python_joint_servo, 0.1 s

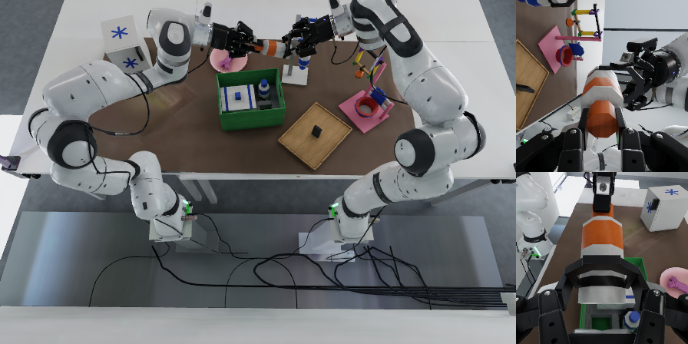R joints 31 -17 -16 -117 61 105 -96, 444 -78 443, -10 89 -44, 99 12 1, 61. L joints -79 -30 39 -126 -56 138 -5, 430 19 454, 5 -94 -33, 5 -33 94, 29. Camera -310 20 1193, 36 -1 -93, 1 -100 1
right.servo_j([0.543, -0.289, -0.279, -2.034, 1.070, 1.835, -1.681])
right.gripper.move(0.061)
left.servo_j([-1.378, -0.522, 0.675, -2.207, -0.980, 2.410, -0.094])
left.gripper.move(0.029)

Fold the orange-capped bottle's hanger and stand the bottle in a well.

right.servo_j([0.527, -0.267, -0.203, -1.913, 0.838, 1.848, -1.461])
right.gripper.move(0.022)
left.servo_j([-1.300, -0.401, 0.602, -2.024, -0.752, 2.278, -0.329])
left.gripper.move(0.000)
